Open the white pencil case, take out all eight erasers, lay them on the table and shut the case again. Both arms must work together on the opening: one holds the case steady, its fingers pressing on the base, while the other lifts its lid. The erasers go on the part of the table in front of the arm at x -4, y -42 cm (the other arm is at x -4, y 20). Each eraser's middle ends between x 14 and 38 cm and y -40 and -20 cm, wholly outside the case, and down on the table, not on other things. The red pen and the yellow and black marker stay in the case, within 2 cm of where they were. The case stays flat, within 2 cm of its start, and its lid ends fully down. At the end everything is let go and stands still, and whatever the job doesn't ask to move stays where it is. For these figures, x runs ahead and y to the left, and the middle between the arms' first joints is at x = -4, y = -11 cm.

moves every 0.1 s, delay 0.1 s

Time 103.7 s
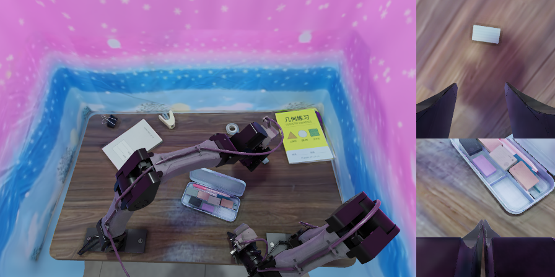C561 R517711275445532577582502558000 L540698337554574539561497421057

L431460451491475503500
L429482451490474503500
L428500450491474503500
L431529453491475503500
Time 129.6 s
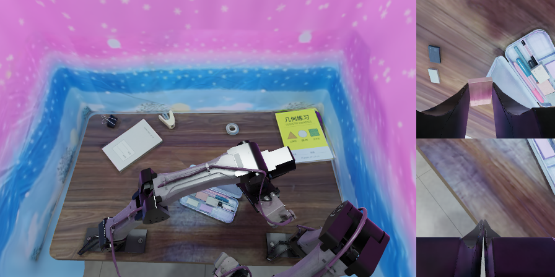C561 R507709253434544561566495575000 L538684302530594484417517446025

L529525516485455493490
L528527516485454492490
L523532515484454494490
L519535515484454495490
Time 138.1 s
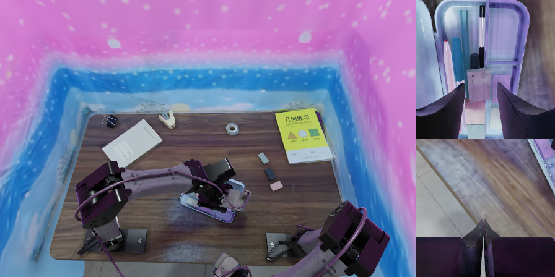C561 R507709253434544561566495575000 L506717301537592485464499407039

hold
hold
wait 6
L500500500500500500477
L500500500500500500477
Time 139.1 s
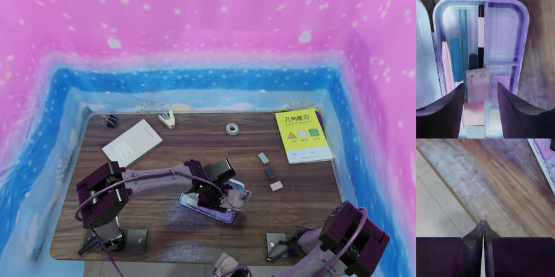C561 R507709253434544561566495575000 L505717301537592485464499407034

L500500500500500500487
L500500500500500500490
L500500500500500500490
L500500500500500500490
L501493499501501499490
L502486498502501497490
L506467502503499494490
L510447505505497491490
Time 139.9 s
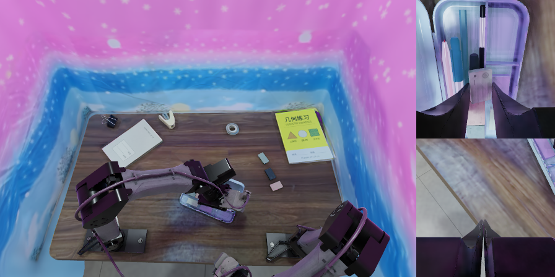C561 R507709253434544561566495575000 L505717300537592485464499407026

L526426517505489490490
L544412530505482489490
L552410539504476490490
L550422542502472494490
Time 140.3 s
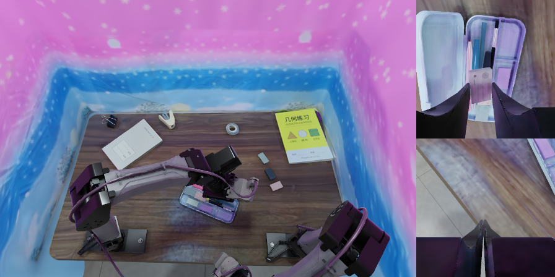C561 R507709253434544561566495575000 L513696304544589490474502404026

L548456544500469497490
L549480546500467497490
L544517544499467498490
L541542542499467499490
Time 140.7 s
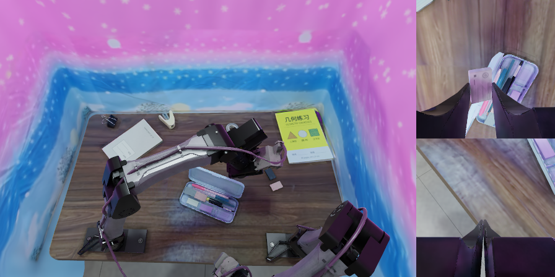C561 R507709253434544561566495575000 L531683317550587503502502400026

L538558540499468499490
L537563539500469499490
L528554532500475500490
L520544526501481501490
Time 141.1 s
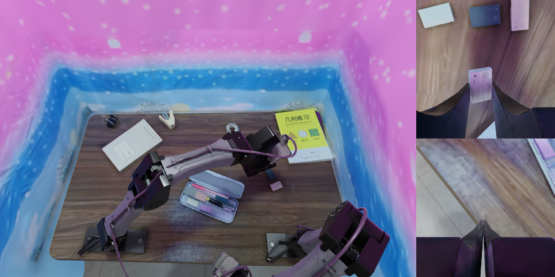C561 R507709253434544561566495575000 L545706327547587514530498405026

L513526518502487501490
L510514514503492500490
L508501512504495499490
L507494511504497498490
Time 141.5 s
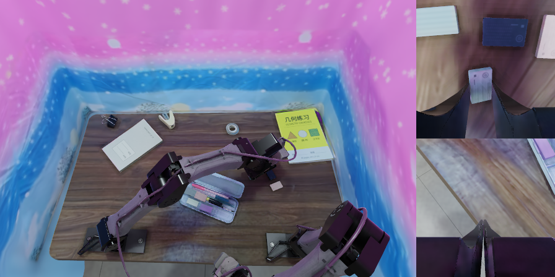C561 R507709253434544561566495575000 L547719329542589516541497409026

L506494510504498498490
L506494509504498498490
L505494509504498498490
L504495508504498499490
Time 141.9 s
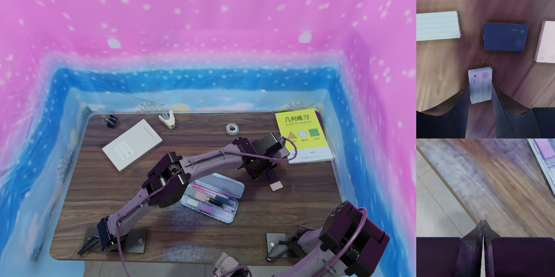C561 R507709253434544561566495575000 L548719330542589517542498409026

L503495507503499499490
L503496506
L502498503
L501499502
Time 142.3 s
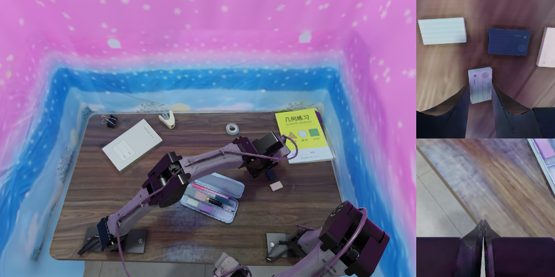C561 R507709253434544561566495575000 L549718332543588520543499410026

hold
hold
hold
hold
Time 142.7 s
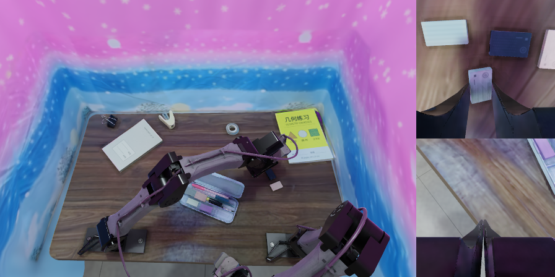C561 R507709253434544561566495575000 L549718332543588520543500410026

L499500499500500501514
L500500499500500501514
L499501499500500501511
L498502498
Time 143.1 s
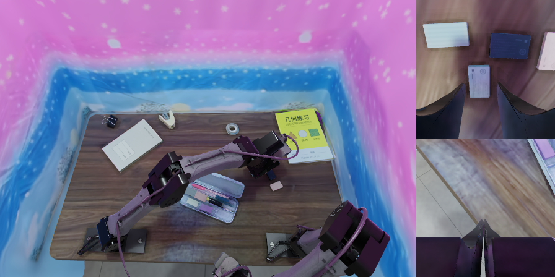C561 R507709253434544561566495575000 L549717333544587521544500410038

L498502498
L498502498
L500493499501500499500
L502484500502500497500
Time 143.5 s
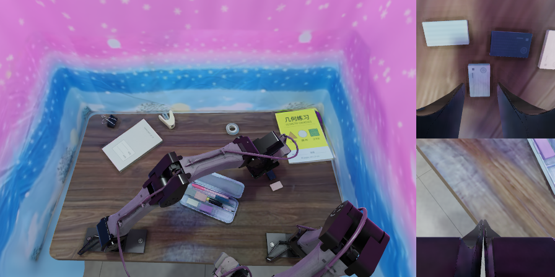C561 R507709253434544561566495575000 L549718332543588521544500410039

L493466495502503496500
L485448490503507496500
L468429480503515497500
L456415474504522496500
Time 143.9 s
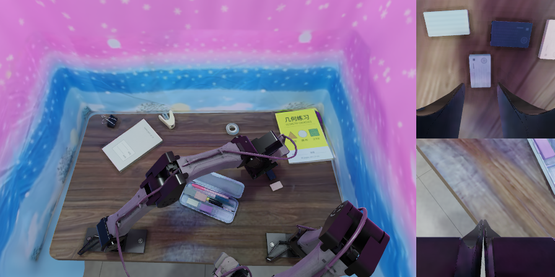C561 R507709253434544561566495575000 L545714331541589520542501409039

L449413470504527496500
L446419468504529497500
L441439467504531499500
L438456465503532500500
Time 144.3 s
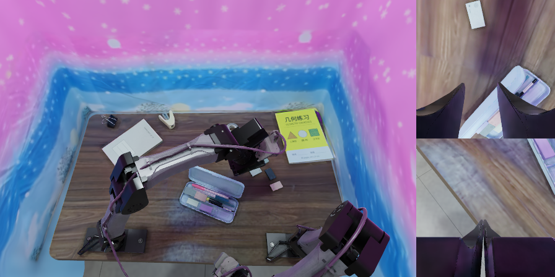C561 R507709253434544561566495575000 L528688323545588513520504402039

L435490469502531500500
L435517473502530499500
L438543477502527499500
L443555479502525500500
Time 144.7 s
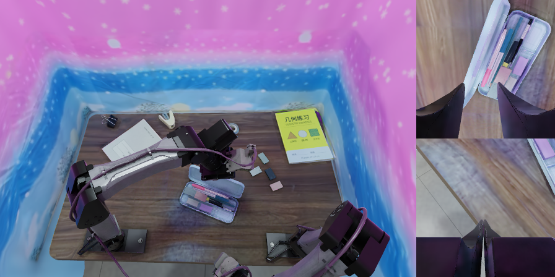C561 R507709253434544561566495575000 L506686316545589502494506400039

L449557480501523500500
L453555482500521499500
L470541486498516499500
L485529489497512500500
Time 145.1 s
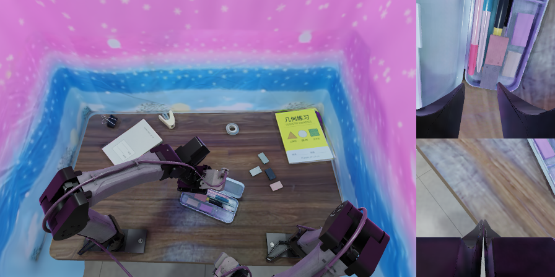C561 R507709253434544561566495575000 L488707312540591495476505403039

L498514492498508498500
L499510492497505498500
L497507491497504498500
L498505492497503498500
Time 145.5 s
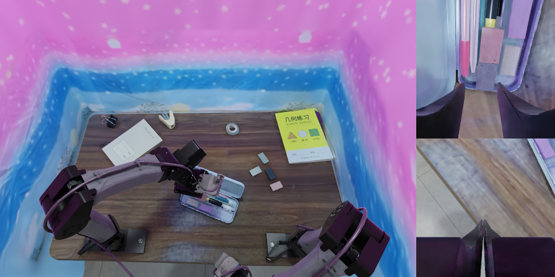C561 R507709253434544561566495575000 L486711312540591492470505405039

L497505492497503498500
L497505492497502498500
L498503493498502499500
L500500496
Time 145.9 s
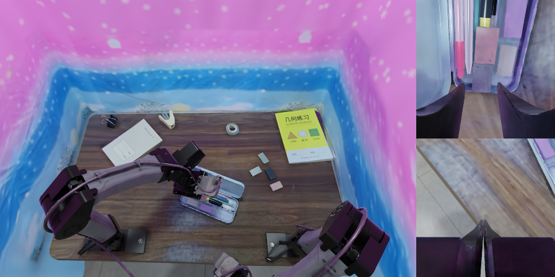C561 R507709253434544561566495575000 L485712310540591489469503405039

L501498499
L500498499
L500498500
L500498500
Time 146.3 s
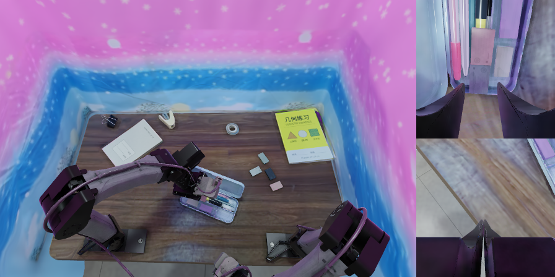C561 R507709253434544561566495575000 L485713310540591488468502405039

L501497501
L501498501
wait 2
L500504502501503500500
L500509503501506501500
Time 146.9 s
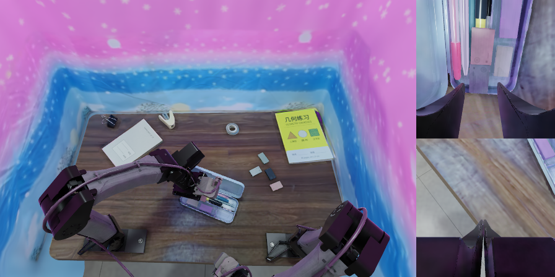C561 R507709253434544561566495575000 L486712310541591488467503406039

L499513502500505503500
L497517500498503504500
L496518499497502505500
L495517498496501505500
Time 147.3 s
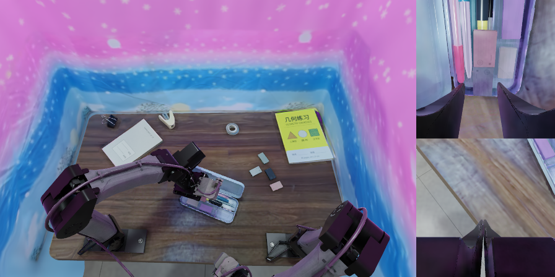C561 R507709253434544561566495575000 L486714311540591488463504407039

L496513498497500504500
L496511499497500504500
L497509499498500503500
L497509499498500503500
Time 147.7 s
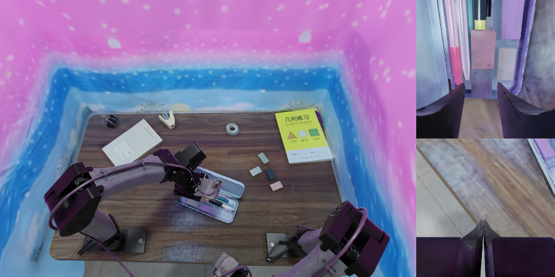C561 R507709253434544561566495575000 L486715310539591487463503407039

L497509499498500503500
L497509499498500503500
L497507499498500502500
L498504500
L499502500
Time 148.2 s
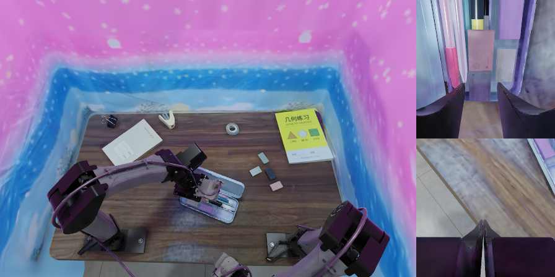C561 R507709253434544561566495575000 L485717310537592486462500407039

hold
hold
hold
hold
L499500499500500500477
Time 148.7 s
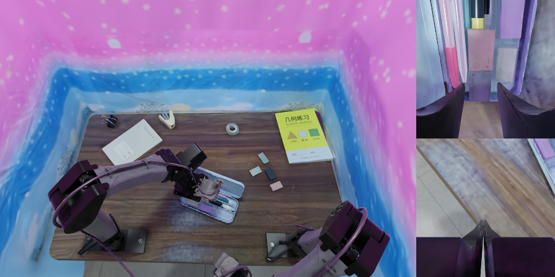C561 R507709253434544561566495575000 L485717310537592485462500407039

L500500499500500500477
L500500500500500500486
L500499500500500500491
L500499500500500500491
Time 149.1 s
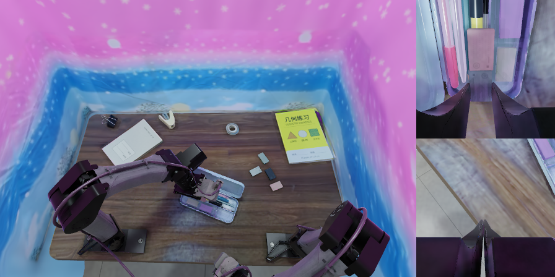C561 R507709253434544561566495575000 L485718310536592485462500407025

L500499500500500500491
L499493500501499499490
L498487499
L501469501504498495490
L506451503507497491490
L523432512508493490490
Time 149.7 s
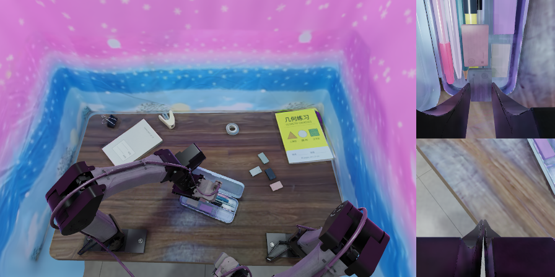C561 R507709253434544561566495575000 L483715309536592485462500407025

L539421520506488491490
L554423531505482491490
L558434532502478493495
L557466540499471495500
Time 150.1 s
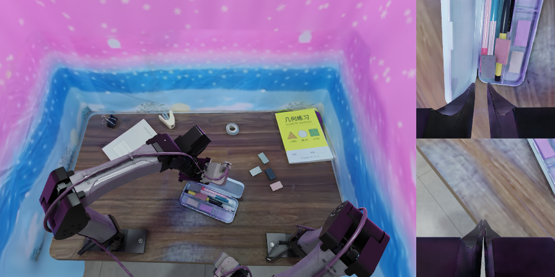C561 R507709253434544561566495575000 L496692316547588494473508404014

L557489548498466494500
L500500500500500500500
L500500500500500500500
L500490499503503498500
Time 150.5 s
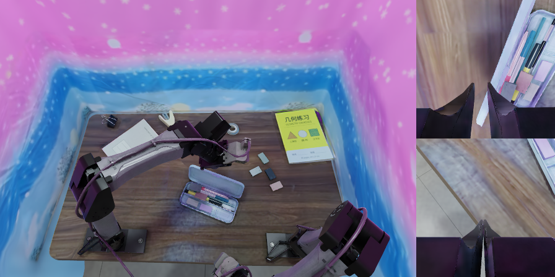C561 R507709253434544561566495575000 L507691324548588500490505401015

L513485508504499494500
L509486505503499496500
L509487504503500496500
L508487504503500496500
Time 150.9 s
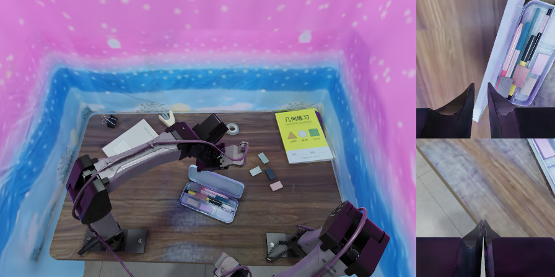C561 R507709253434544561566495575000 L506691323548588500489506401015

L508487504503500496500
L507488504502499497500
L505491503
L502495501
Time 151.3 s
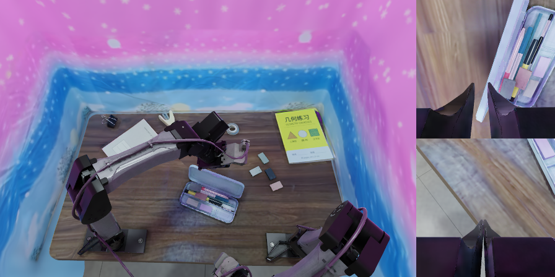C561 R507709253434544561566495575000 L508689325550586501489508401015

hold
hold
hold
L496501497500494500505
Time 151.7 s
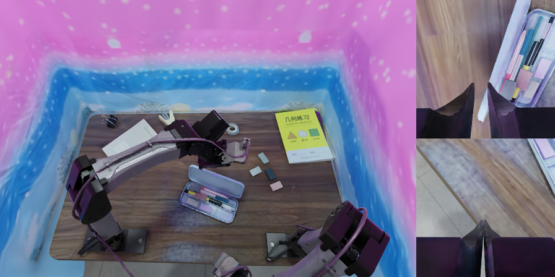C561 R507709253434544561566495575000 L508688325551586502489509401015

L493502494500489499505
L482505486499475498516
L471507476498464498513
L465507471497453497522
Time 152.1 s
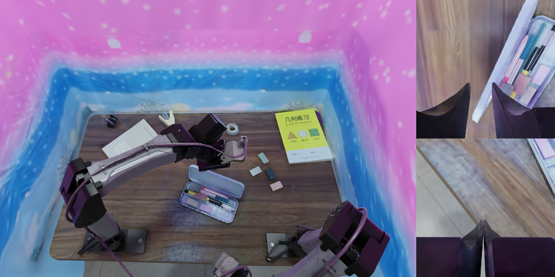C561 R507709253434544561566495575000 L507689324553584510504509400029

L462508471496445496515
L463518479496443495515
L466526488497442494508
L471536499497445494505
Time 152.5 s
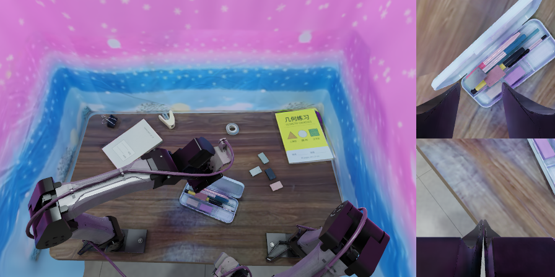C561 R507709253434544561566495575000 L498690314549581531549504413052

L475541505498447494500
L478542508499452495500
L480543508500456496500
L483542506499468500500
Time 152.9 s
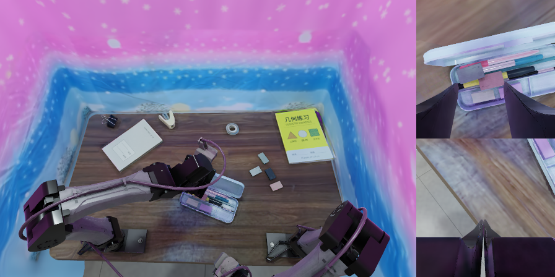C561 R507709253434544561566495575000 L494700315535579550585496447055

L484541503499479505500
L487528501500488505500
L488519499501493505500
L489512498501496505500
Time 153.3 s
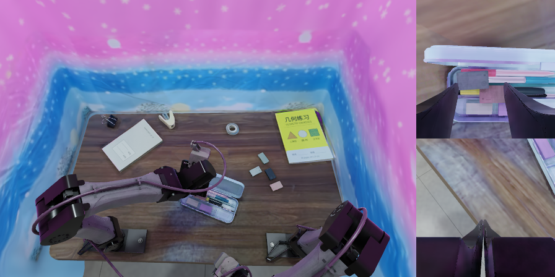C561 R507709253434544561566495575000 L493708317524580554594494467055

L490511498501498505500
L490511497501499505500
L490511497501500505500
L490510497501500505500
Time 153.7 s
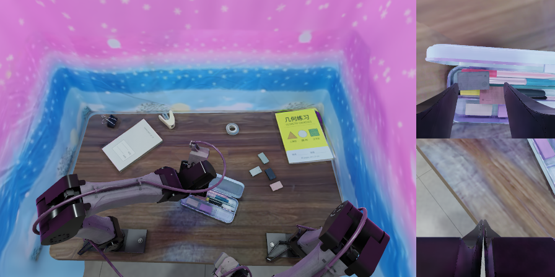C561 R507709253434544561566495575000 L492709317522580555595495469055

L494507499501500503500
L497503500
hold
hold
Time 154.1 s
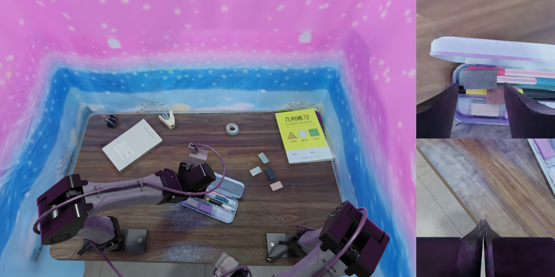C561 R507709253434544561566495575000 L490711316519581556595498469055

hold
hold
L500504502500500501500
L500509504499500502500
L499512503499500503500
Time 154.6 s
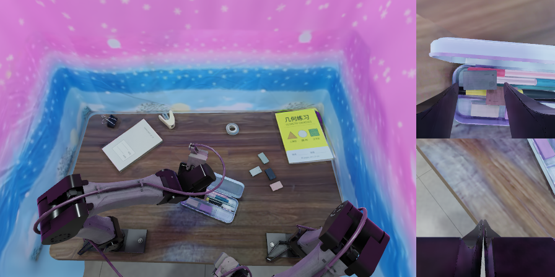C561 R507709253434544561566495575000 L490712317519580556595499469055

L498512502498500504500
L497510502498500504500
L497508502499500503500
L498503503
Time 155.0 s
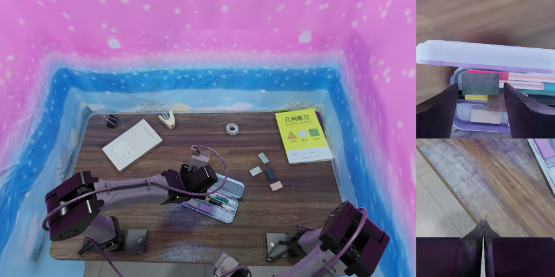C561 R507709253434544561566495575000 L490716316516582555595502469055

L499501503
L498500503
L498500502
L498500502
L498500502
L498500502
L498500502
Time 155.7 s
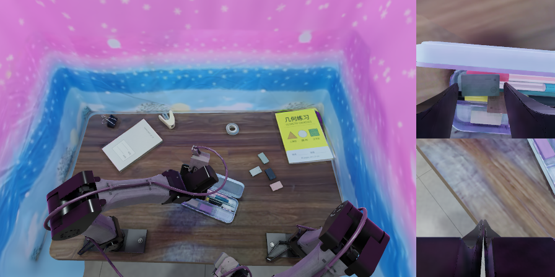C561 R507709253434544561566495575000 L490716317516582555595502469055

L499500501
hold
L499500501500499500480
L499500501500499500480
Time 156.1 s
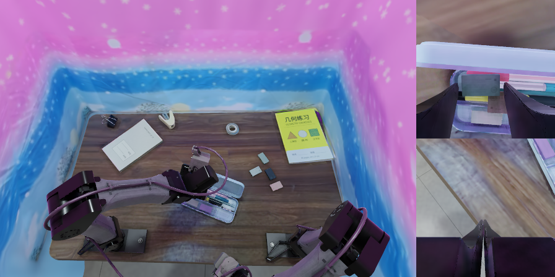C561 R507709253434544561566495575000 L490716317516582555595502468050

L499500501500499500488
L499500501500500500492
L500500501500500500492
L500500501500500500492
L500494500500500499490
L500487500501500497490
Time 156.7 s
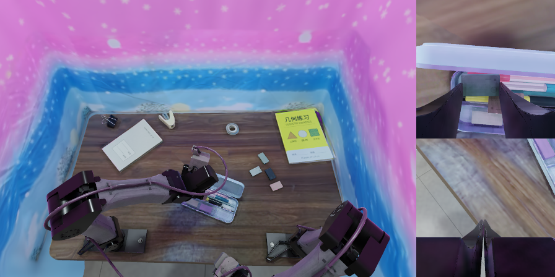C561 R507709253434544561566495575000 L490717317516582555595503469043

L503467501503500494490
L506448502504501491490
L521425508505503489490
L536409515505505489490
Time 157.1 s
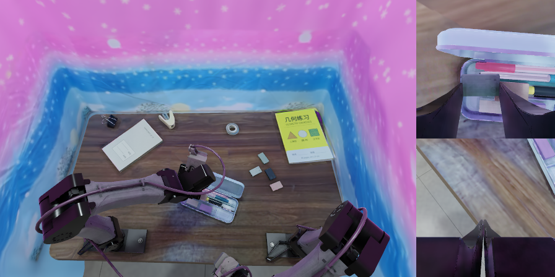C561 R507709253434544561566495575000 L487710316515583554595503469043

L543404517504507491490
L542407516503508493490
L544429520502511495490
L546447524501513497490
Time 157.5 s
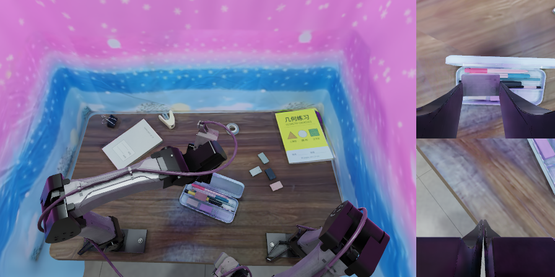C561 R507709253434544561566495575000 L499681321523579557593499464042

L546483533500517499490
L547510539500520500490
L545534542499523501490
L545544542499524501490
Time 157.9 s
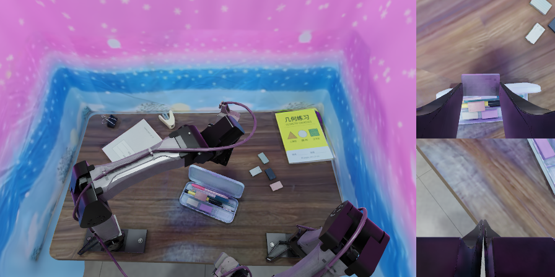C561 R507709253434544561566495575000 L513679334529579554588500453042

L545546542499525500490
L546545542500526499490
L547543542501526499490
L547542542501525498490
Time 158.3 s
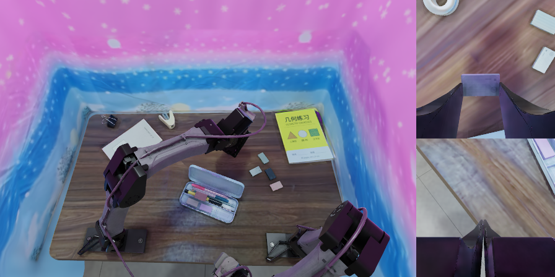C561 R507709253434544561566495575000 L525700350536581546577502437042

L540538531500521498490
L531534521499517498490
L523521509499512498490
L519510504499508497490
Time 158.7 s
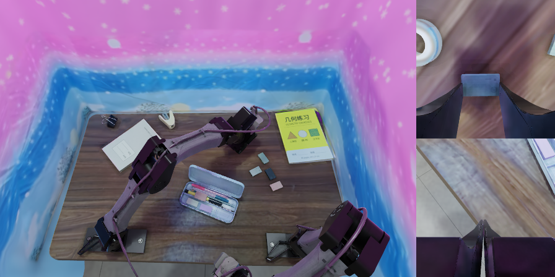C561 R507709253434544561566495575000 L533718360539584538566503425042

L516498502500506495490
L513498501500504496490
L512497500500504496490
L511497500500503496490
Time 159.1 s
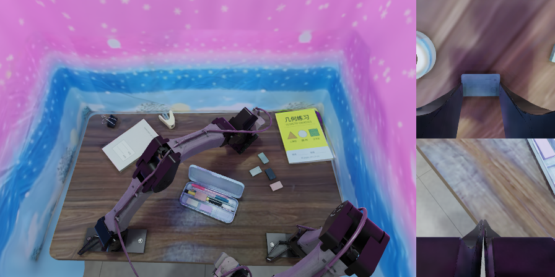C561 R507709253434544561566495575000 L534720361541583537563504423043

L511497499499503496490
L511497499499503496490
L510497499499503497490
L507497499
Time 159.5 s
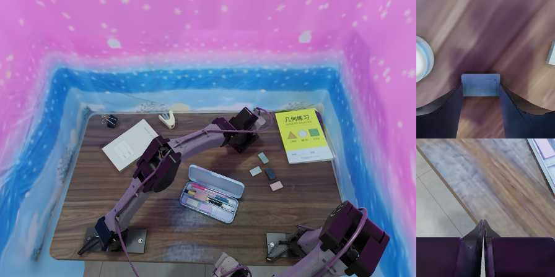C561 R507709253434544561566495575000 L536720361543583536562502422043

L504497499
L502497499
L502497500
L501497500
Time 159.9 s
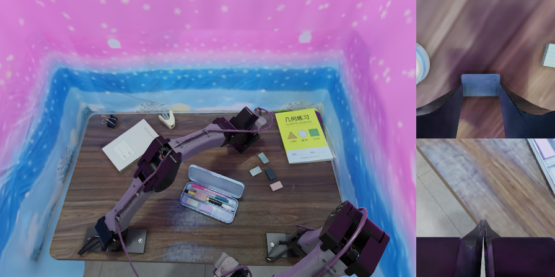C561 R507709253434544561566495575000 L537720361544582535561501421043

L500498500
hold
hold
L499500500500499500515
